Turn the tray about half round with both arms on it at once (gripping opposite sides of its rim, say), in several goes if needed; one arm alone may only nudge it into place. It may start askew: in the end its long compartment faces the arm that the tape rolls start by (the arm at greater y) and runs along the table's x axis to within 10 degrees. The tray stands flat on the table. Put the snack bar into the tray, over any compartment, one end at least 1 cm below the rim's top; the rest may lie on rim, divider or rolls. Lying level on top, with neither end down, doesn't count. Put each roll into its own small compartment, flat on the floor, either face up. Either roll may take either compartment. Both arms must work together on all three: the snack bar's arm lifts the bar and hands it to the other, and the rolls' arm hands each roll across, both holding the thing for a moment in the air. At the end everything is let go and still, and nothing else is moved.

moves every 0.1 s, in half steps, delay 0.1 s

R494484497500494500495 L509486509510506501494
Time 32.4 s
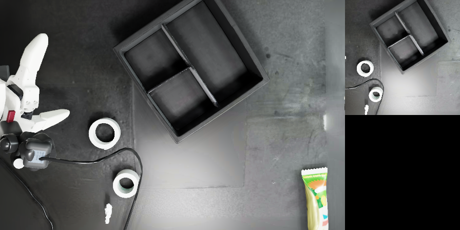C596 R576621251456590504505507400112 L474621245549587504462525411111

R495476491501486493495 L518468516519512501494
R493470492502484495491 L519468519522518504490
R493470490502484495493 L524472519524522503493
R487474489503482494491 L526480522525522505489
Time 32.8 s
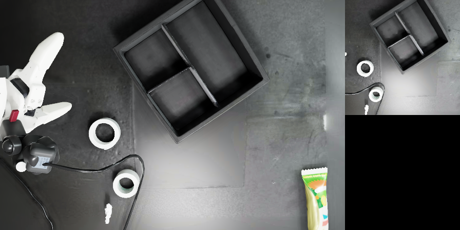C596 R573614251452588504508508401104 L477616248547588510451535420103

R481476490504480495494 L528484523525524505492
R475484488504482495491 L528488523524524507490
R471490488503482496493 L528490523523524508493
R468498488504480495491 L528494523523524508490
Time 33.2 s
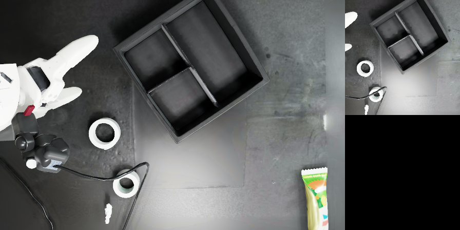C596 R568609250452588501517510402094 L482614252545588517435545439091

R467502486504480495493 L528494523522526506493
R467506486504482495491 L528494523520526507491
R466508484503484496493 L528494523520526507494
R466508484503484496491 L528494523520528507491
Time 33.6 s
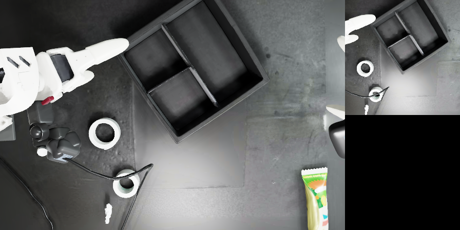C596 R560608248451587498526513404084 L487613256543588522421548462081

R467508486504484495494 L528496523520528507493
R467510486504484495491 L528496521518528508490
R467510486503486496493 L528498521518528508493
R466510484503486496491 L528498523518528508491
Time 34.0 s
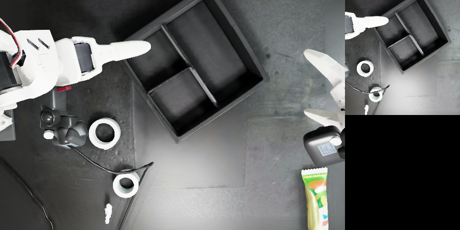C596 R552608246450587497532515407074 L492613260542587525412546488070

R466510484504484498493 L528498523516528509494
R468510483504486495491 L528500521516530509491
R468510483504486495493 L525502521516530509494
R468510483504486498491 L525502521515530510491
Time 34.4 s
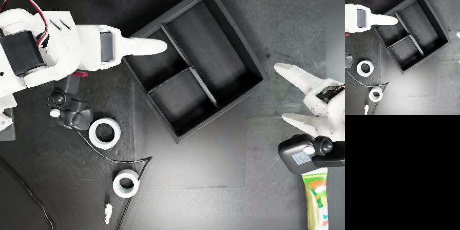C596 R544608244449586495538517409063 L497614263542587527409539515060

R466510484504488498493 L525502521515530510494
R468512483503488494491 L525502521514530509492
R470512482503486494494 L525502521514530509494
R470512482504486495491 L525504521514530509491
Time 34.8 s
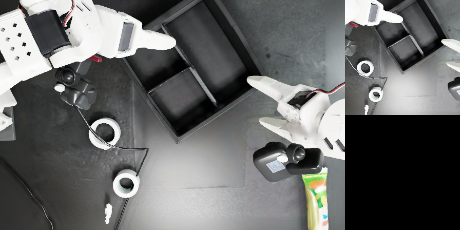C596 R535607243446584494542520411053 L501615267542587527413529540051

R471514484503488494493 L524506519514530509494
R473516483505488493491 L524504519514532509492
R472514481503488494493 L524504519512532509495
R485514485503490494500 L516502512507518505500
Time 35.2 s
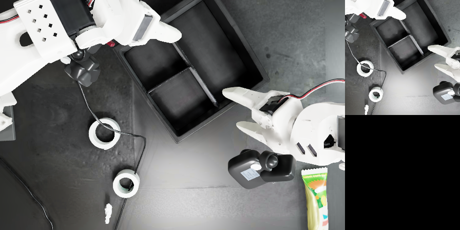C596 R527607241445583493545522414043 L505616271542587526424518563042

R488514486503490494500 L513504511506514503500
R485514485503490494500 L516504512507520505500
R487514484503490494500 L516502512507518505500
R495514487502492492500 L511500508505510502500
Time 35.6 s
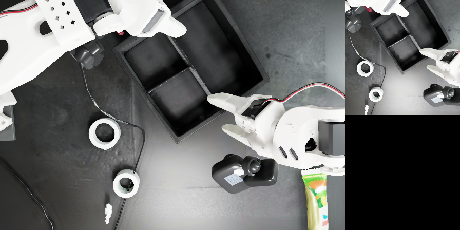C596 R522607240444583492547524415040 L507617273541588524433511574041

R498516488502494492500 L511502508503508501500
R495516487502492492500 L512502509504510503500
R495516487502492492500 L513504511504510503500
R495514487503492494500 L512504509504510503500
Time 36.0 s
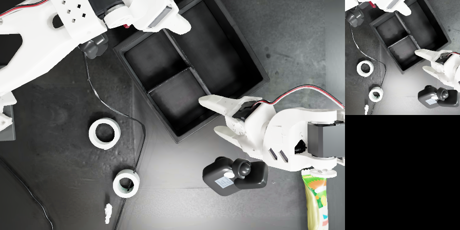C596 R520607239444582492548524416040 L509617274541588524439507579041

R495514487502492492500 L512502509505512502500
R497516486502492492500 L509502509503508501500
R502516487502492492500 L505502504
R508516489502494492500
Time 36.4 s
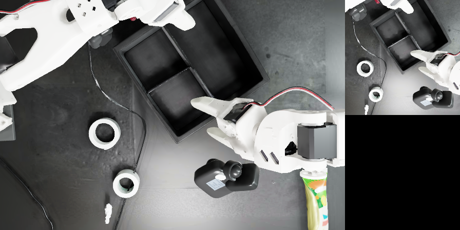C596 R517607239444582491549525416040 L510618276541588523444504583041

R509516491502494492500
R509516491502494492500
R508516489502494492500
R508516489502494492500
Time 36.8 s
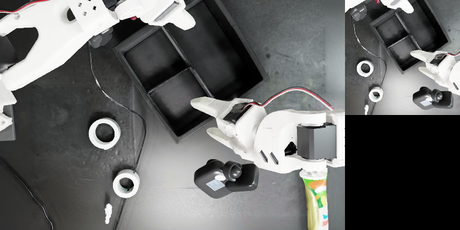C596 R517607239444582491549525416040 L511618276541588524444504582041

R508516489502494492500
R509514491502494492500
R509516491502494492500
R508516489502494492500
R508516489502494492500
R508516489502494492500
R508516489502494492500
R512540489502494487500 L502522499497502504500
R514560488502494483500 L501538497497502506500
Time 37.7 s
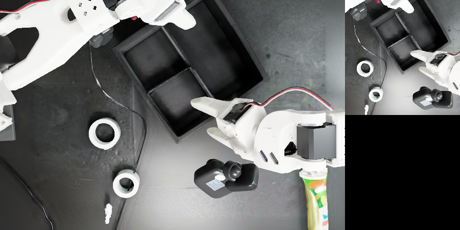C596 R517608239445583491549524416040 L511618276541588523444504583041

R514550488503494485500 L499530498
R509540488501494490500 L499526498497502504500
R510548490502496487500 L499534498497502506500
R511548492501496486500 L499534498497500506500
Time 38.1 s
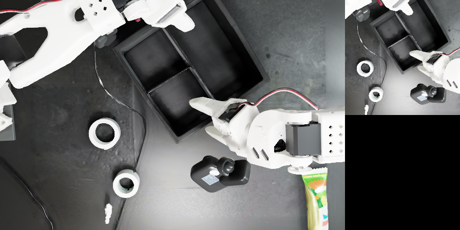C596 R518614238447584491550523417040 L510624276537590521444503583041

R510534490503494489500 L500518500
R508522498502496492479 L505502493499502498480
R506518503502498492479 L509498486499502498480
R506516506502498492487 L510496485501502497487
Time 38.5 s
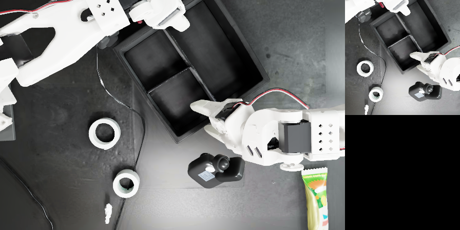C596 R518617238449585492551522417028 L510628275535591520444503583029

R506516506502498492500 L510498485
R503510505502498495500 L509498488499502498500
R502514508502498492480 L509498488499502498479
R502516508504496491480 L510500485499502498479
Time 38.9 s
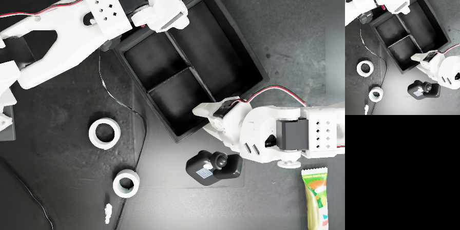C596 R517617239448585492551523417016 L511627274537591520446503584016

R502514508502498492490 L507500487497500499490
R506516503502498492491 L504500491497498499492
R508516502502498495491 L504502491499500498492
R508516502502498492491 L504500491499500498492
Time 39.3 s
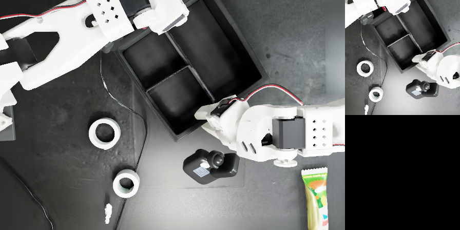C596 R516617240449586492551523417010 L512627274537591520446503584010

R508516502502498492491 L502502492
R506516503502498492491 L502504492
R509516504502498492491 L502502492
R508516502502498495491 L504500491
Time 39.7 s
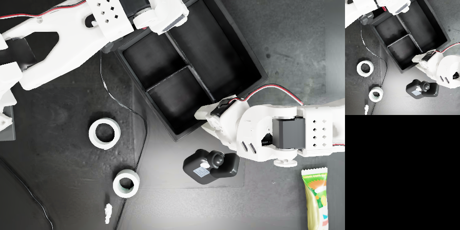C596 R516617240449586492551523417010 L512627274537591520446503584010

R508514502502498495491 L504500491
R508516502502498492491 L502502492
R508516502502498492491 L504500491
R508514502502498492491 L504500491
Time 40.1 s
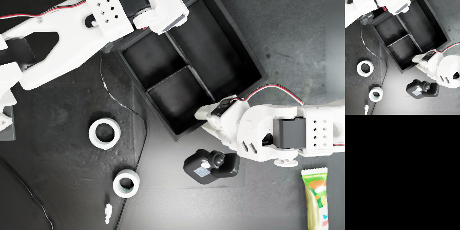C596 R516617240449585492551523417011 L512627274537591520446503584010

R508516502502498492491 L502502492
R508516502502498492491 L504500491
R508516502502498492491 L504500491
R508516502502498492491 L504500491
R520510498508486485491 L500496487494488501492
R531506495513474477491 L497490481488474502492
R539510497514470472490 L494494476485470506492
R545518499512468468490 L492498473484472509492
R542518502511470469490 L491500471485472510492
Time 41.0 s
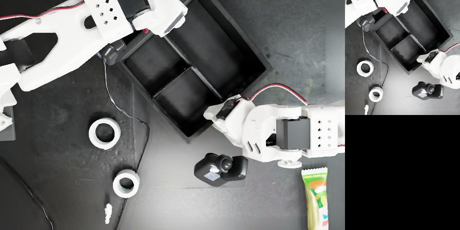C596 R520617240459591492566523428011 L511626272531593519431509571009

R541516505509470470491 L492502468485472510492
R540514506510468472491 L491502466486470512492
R538516507508466473491 L491502466488470511493
R534516509506466474491 L491502466490470510493
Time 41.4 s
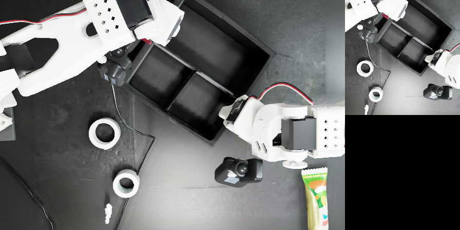C596 R525618240475596492583517446011 L508626268521597515415510552009

R534514509505466475491 L492502464491470512493
R530512509504466478490 L490504460491470514493
R531512511503464480490 L492502461492470511492
R525510513501464486490 L494504460494470510492
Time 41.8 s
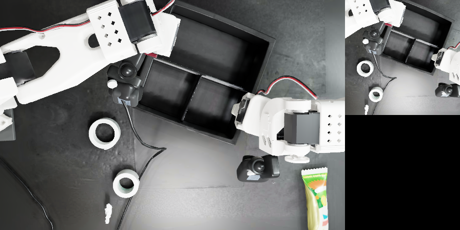C596 R530618241489599492595508469011 L507626263511599512405507529009

R523512513501464488490 L494504460496468509492
R521512514500462491490 L496502459497466506492
R518510516499462494490 L498502458498466505492
R516512516499464494490 L498504458499468503492
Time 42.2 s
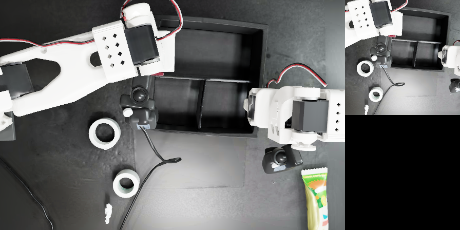C596 R535619243498600492600501495011 L505626258502599510400502502009

R513512516500464496490 L498504458499468503492
R510510515499462498490 L500504459500468500492
R509510516499464498490 L502502458500466500492
R507510517499464498490 L503504460500466500492
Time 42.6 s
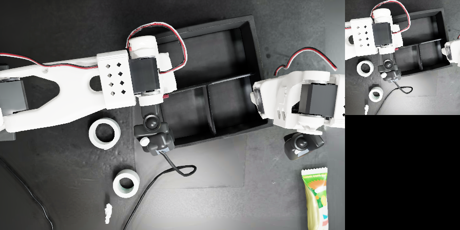C596 R537619246501600492597501523011 L505627251497600509403499476010

R507512517499464498490 L504506461500466500492
R504514516498464496490 L507504462500466500492
R504514516497464495490 L508504464501464497492
R504516516499464494490 L509504466500464496492
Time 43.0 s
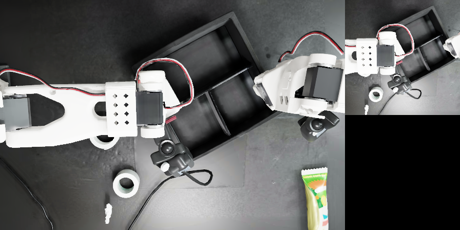C596 R538619249502600493587502548011 L505627245494599508412498452010

R503516514499464494490 L510502465500466496492
R503514514498464492490 L515500465500466491492
R502514512499464494490 L518500465498466488492
R501516511499466494490 L519498467497466486492
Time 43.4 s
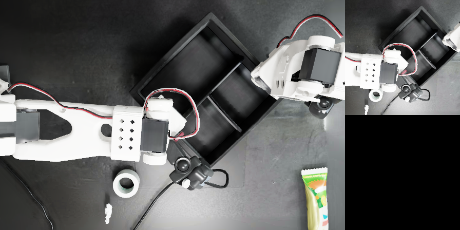C596 R537618252502600494571502570011 L507628239495600507429501430009

R500514509499466494490 L521498468495468482492
R500516509500466496490 L522498470494468481492
R498516508501464497490 L522496470492468481492
R495514507501466502490 L522498470490468482492
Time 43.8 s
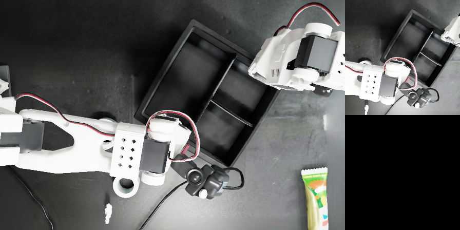C596 R536618254501600497552502585011 L511627234503600504448505415009

R493514504504466503490 L523498472490468481492
R490516503504468503490 L521500472488470482492
R490516503505468504490 L522500474485470481492
R490516503505468504490 L522500474485470481492
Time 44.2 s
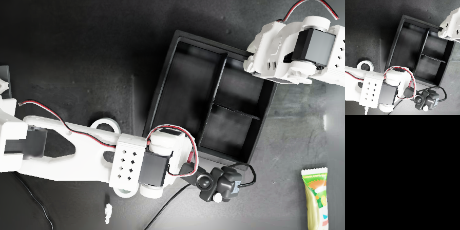C596 R534618256495600500531501595011 L515627230515599499470503405009

R489516501505468504490 L523500476484470484492
R491516496506468503490 L522502477482470484492
R490516494507468505490 L520504478482470484491
R490514494506476503490 L518502483485478485491
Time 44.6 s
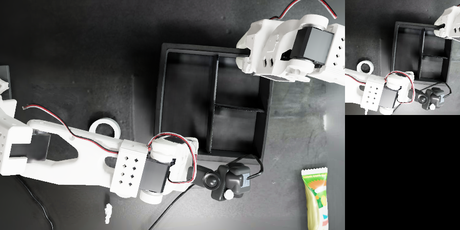C596 R531619257487599504510497599011 L519627227526596493491495400011

R496514493504482498490 L515498485489486488490
R504516498500492496514 L506498485493492495514
R507518501498498492505 L500498484496498497505
R508516502498498492517 L502498483499502498517
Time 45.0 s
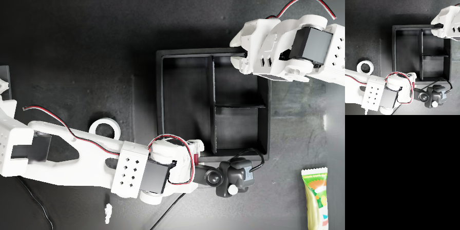C596 R530619258483598506502494600015 L521628226532594490500490401015

R508514502498500492513 L501500486499502498513
R506476499501498502509 L499470489497502495509
R505442493504494507500 L498438492496500488500
R506444490500508509500 L491426491496504488506
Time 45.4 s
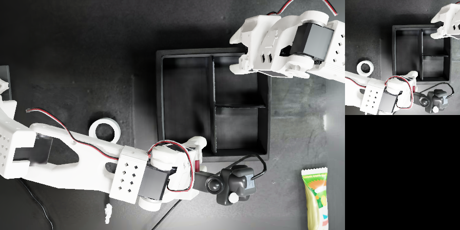C596 R530616259481598507504494600029 L522623224536593489498489401029

R503464489495520507500 L479436491500508496506
R500478484493522508500 L462468489507510512512
R499488482492522511500 L450492488509512525509
R501490481492520515507 L441502484510516522517
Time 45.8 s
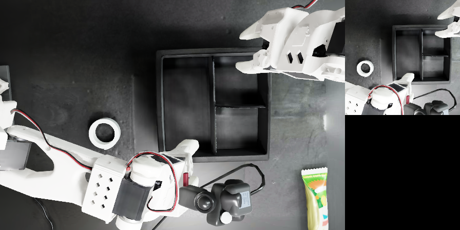C596 R530606259471595508521498598029 L516614223531595489496490401039

R503494480492518515507 L435498481508520514513
R505502484495508507500 L454502486505514509508
R505504484496506505500 L458502489504516507516
R502500483493510508500 L448502487507518508514
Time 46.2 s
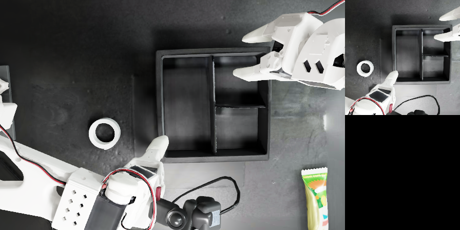C596 R529603258460591510534505594035 L505615221519598492486494401056

R504500482493508508500 L448502487504518507509
R506506485496504502500 L467502490502512504500
R503506485496502502507 L473500492502510504506
R503506485496502502507 L471502493503512505506
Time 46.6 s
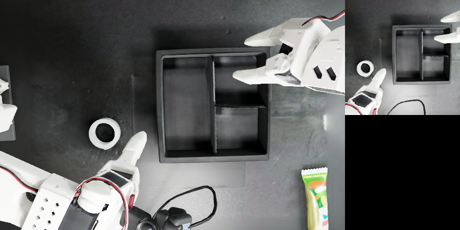C596 R529601257452587510542512590036 L497615219513599493477496403068

R503504485496502502500 L473502492502512504500
R504506486496500500500 L478502494502510504500
R504508486497500499500 L481502494502508504500
R502508487497500499500 L482502496501508502500
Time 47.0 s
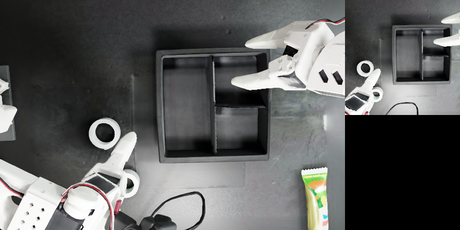C596 R529600256448585511545516588041 L492616218510599494471498404072

R502508487497498499500 L484500495501508502500
R504508486497498499500 L484500495501506502500
R504510486 L485502494501506502500
R502510487 L491502496
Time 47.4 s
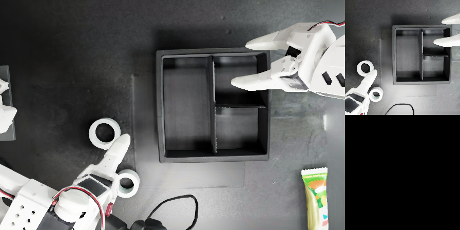C596 R529599256446583511546519586041 L490616217509599495468498405072

R503512489500496496500 L495500498
R503510489
R503510489499496494500
R503512489499496494500 L496502497
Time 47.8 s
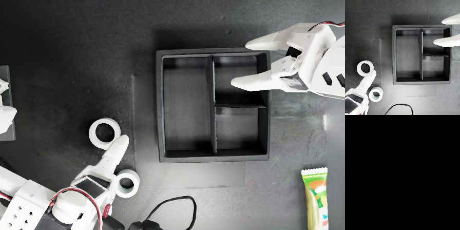C596 R529599256445583511547520586041 L489616217509599495467498406072

R503512489499496494500 L496500497
R503510489499496494500
R503512489499496494500
R503512489499496494500
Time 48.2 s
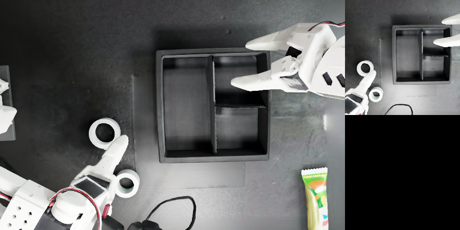C596 R529599256445583511547520586041 L489616217509600495467498406072

R503510489499494494500
R503510489499494494500
R505512488499494494500
R505512488499494494500
R502512487499494494500
R504508482495502503500 L488514525505494509500
R504506478489510513500 L477526551509490516500
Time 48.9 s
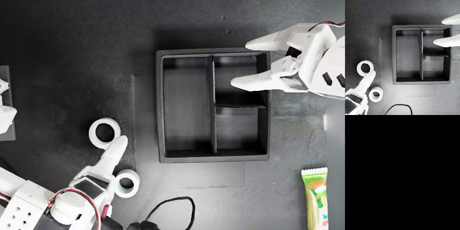C596 R529599256444582511548521585041 L488616218507600496466498406072

R504510478491506509500 L482522546508490514500
R504510478490506510507 L484528538507492512500
R502504478484512518507 L478542539507494517500
R503502476483512518508 L483550527506494515500
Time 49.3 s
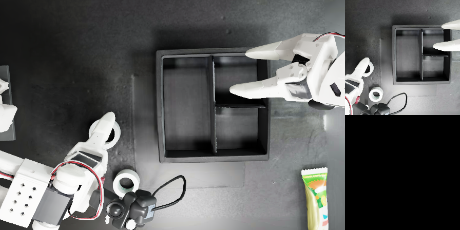C596 R529597253434574510552536578045 L482623226496600502470501405072

R505506475482510517505 L494550510504496507500
R504508473480508518506 L497544506503498505500
R505508475481508519500 L496536505
R505510475478506519506 L500520509501496502479
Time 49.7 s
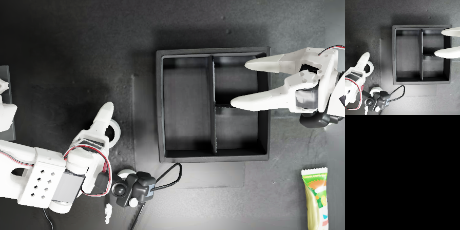C596 R529595251421561508550557565053 L481631228492600504471501404072

R504514473478506519500 L501508515501492502479
R504520473477504517506 L504502516501490502464
R505522475476502515500 L504502516501488502475
R505524475476502515506 L503502510501492502483
